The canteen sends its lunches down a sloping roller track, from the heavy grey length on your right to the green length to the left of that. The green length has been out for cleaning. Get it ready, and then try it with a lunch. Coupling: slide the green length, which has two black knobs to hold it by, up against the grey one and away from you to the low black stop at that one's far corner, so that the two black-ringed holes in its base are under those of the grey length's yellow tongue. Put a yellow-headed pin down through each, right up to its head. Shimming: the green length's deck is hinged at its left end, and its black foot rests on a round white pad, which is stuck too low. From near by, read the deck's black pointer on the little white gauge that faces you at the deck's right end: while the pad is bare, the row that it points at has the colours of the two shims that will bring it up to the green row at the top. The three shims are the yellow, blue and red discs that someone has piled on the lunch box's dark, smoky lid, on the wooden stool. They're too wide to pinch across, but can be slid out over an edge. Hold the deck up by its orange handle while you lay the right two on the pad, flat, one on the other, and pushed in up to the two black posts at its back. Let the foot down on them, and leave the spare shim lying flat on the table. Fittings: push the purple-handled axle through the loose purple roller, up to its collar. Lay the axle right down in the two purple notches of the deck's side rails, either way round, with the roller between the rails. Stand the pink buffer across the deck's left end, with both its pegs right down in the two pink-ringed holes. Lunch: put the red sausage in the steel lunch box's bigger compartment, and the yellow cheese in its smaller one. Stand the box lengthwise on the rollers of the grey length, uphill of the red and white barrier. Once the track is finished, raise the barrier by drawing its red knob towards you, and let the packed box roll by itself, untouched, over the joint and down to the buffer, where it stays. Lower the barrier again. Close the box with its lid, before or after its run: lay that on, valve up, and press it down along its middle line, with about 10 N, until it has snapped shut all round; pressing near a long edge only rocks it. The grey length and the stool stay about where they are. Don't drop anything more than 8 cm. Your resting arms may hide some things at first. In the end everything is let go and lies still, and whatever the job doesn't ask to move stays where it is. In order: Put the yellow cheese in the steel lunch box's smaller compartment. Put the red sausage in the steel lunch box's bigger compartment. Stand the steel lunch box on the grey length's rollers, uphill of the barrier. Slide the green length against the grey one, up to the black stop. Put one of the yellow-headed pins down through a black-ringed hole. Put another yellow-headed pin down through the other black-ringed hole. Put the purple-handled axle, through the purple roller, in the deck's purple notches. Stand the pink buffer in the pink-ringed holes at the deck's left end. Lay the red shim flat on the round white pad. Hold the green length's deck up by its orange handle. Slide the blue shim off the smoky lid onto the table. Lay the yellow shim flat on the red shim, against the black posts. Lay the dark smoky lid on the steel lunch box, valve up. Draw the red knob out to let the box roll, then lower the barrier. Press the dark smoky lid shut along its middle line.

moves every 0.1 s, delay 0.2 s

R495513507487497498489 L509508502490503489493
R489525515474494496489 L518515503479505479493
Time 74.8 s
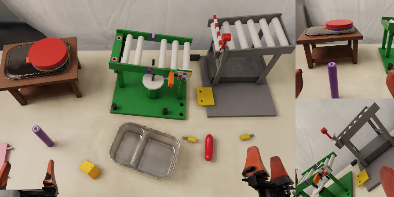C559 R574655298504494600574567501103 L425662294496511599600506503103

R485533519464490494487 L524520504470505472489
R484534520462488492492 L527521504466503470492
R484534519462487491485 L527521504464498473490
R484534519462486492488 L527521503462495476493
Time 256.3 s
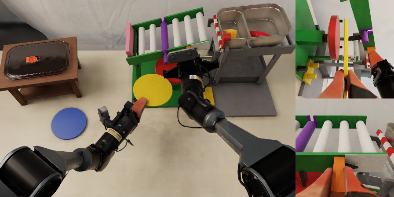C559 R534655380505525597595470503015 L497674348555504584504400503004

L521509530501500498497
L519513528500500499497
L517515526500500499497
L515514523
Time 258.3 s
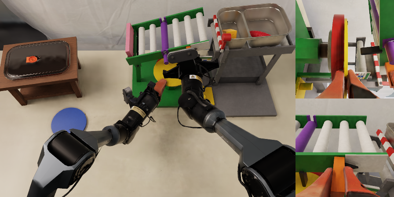C559 R534655380505525597595470503015 L514681371555498583500400498004

L499503501
L499504501
L498503501
L498503501
L498503501
L499503501
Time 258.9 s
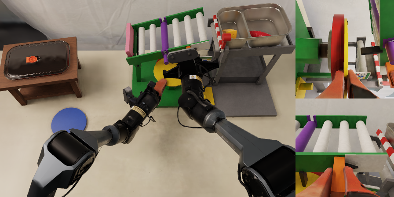C559 R534655380505525597595470503015 L514681371555499583500400498004

L499503500
L499502500
L499502500
L499502500
L499502500
L499502500
L499502500
L499502500
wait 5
L499502499500500500525
L499502499500500500525
L499500499501500500517
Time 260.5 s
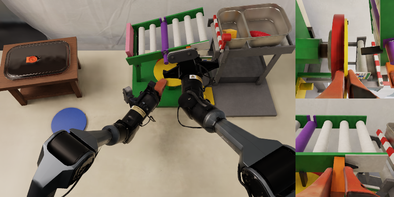C559 R534655380505525597595470503015 L514681371555499583500400499007

L502494499503500499500
L503492499503501498500
L503491499504501499500
L493492485503501499500
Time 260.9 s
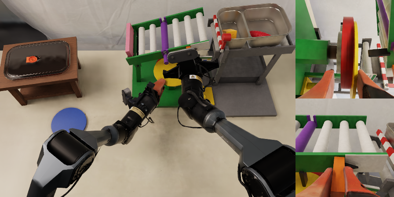C559 R534655380505525597595470503015 L513684371555503583501400502027

L482494471503500499500
L486494476512500513490
L494493488522501527490
L502489498529501537486
L503487501531501540491
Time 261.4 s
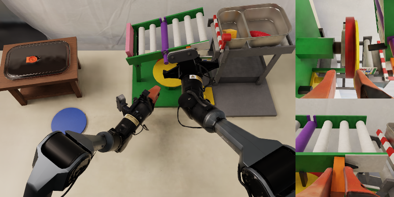C559 R534655380505525597595470503015 L508685365555503583510401498021

L503488502532501541492
L504489503531501542500
L504490504531501542500
L504489504531501541500
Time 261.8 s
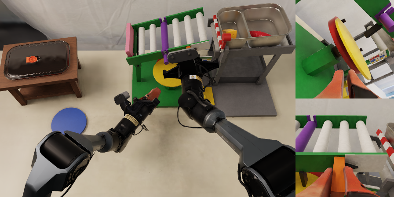C559 R534655380505525597595470503015 L508685364556504583552420469004

L504489503522501527500
L503489502512501514500
L503489501505501504500
L503489501503500500500
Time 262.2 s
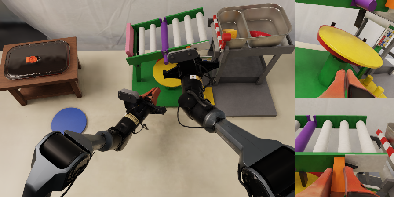C559 R534655380505525597595470503015 L509685365556505583577460450001

L503489501503500499500
L503489501503500499500
L503490500
L502492500
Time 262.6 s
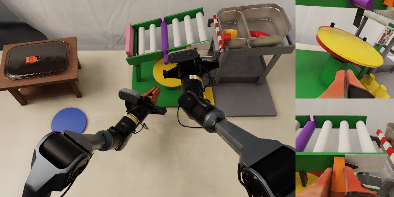C559 R534655380505525597595470503015 L509684365556505582577461450001

L502496500
L502498499
hold
hold
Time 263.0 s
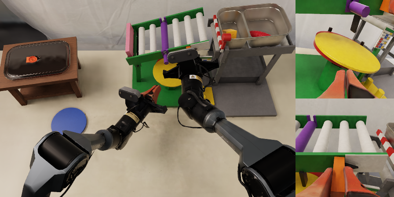C559 R534655380505525597595470503015 L510682366556503583577461449001

hold
L504499506
L507498511
L507500511
L506507510
L505511509497500501500
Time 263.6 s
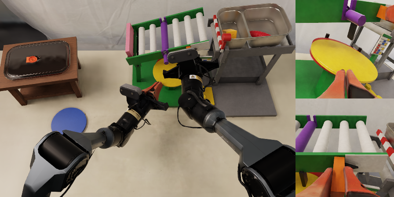C559 R534655380505525597595470503015 L511679368556500583576461448001

L504511509497500501500
L504512508497500501500
L504512508497500502500
L505513507497500502500
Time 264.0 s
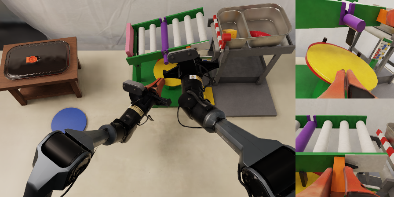C559 R534655380505525597595470503015 L513678370557499582576461448001

L504513507496500502500
L503514505496500502500
L501514503496500502500
L500515501496500502500
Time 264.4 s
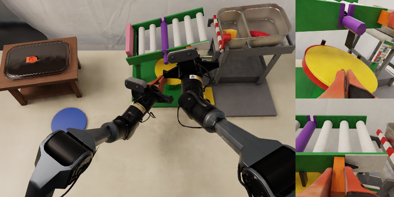C559 R534655380505525597595470503015 L515677373557499582576461447001

L499515500497500502500
L499515500497500502500
L499515500497500502500
L499514500497500502500
L499513500497500502505
L499513500497500502505
L499512500497500502500
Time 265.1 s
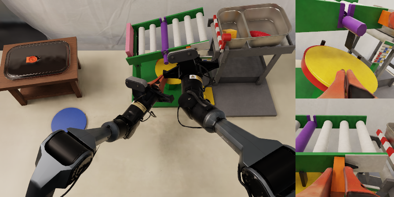C559 R534655380505525597595470503015 L515677373557499582576461447001

L499511500497500502500
L499510500497500502500
L499508500
L499508500
